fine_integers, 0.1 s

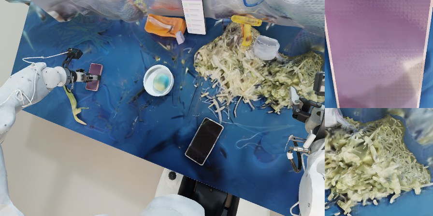R 463 -245 240, 82 11 -56, 14 -99 0, 120. L 393 623 23, 26 1 -97, 6 -100 1, 94. Camera 333 -126 775, 0 41 -91, 26 -88 -40
46336,-24505,24039,-27103,-1928,-14489,12020,39302,62348,2257,31123,893,4143,9357

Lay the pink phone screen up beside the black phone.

46336,-24505,24040,-27103,-1928,-14489,12020,39158,62367,1560,31150,869,4097,9418
